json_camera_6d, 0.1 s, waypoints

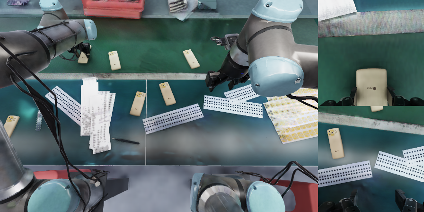R 224 -67 584, 0 39 92, 99 -11 4, 67. L -443 -292 937, 0 40 92, -100 -4 2, 53. Camera 766, 0 -39 -92
{"right": {"position": [0.224, -0.067, 0.584], "rotation": [-0.118, -0.914, 0.389, 0.993, -0.110, 0.043], "gripper": 0.067}, "left": {"position": [-0.443, -0.292, 0.937], "rotation": [-0.049, 0.916, -0.398, -0.999, -0.043, 0.023], "gripper": 0.053}}

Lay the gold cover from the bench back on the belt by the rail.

{"right": {"position": [0.224, -0.066, 0.584], "rotation": [-0.131, -0.912, 0.388, 0.991, -0.121, 0.048], "gripper": 0.068}, "left": {"position": [-0.443, -0.290, 0.944], "rotation": [-0.048, 0.917, -0.395, -0.999, -0.042, 0.022], "gripper": 0.014}}
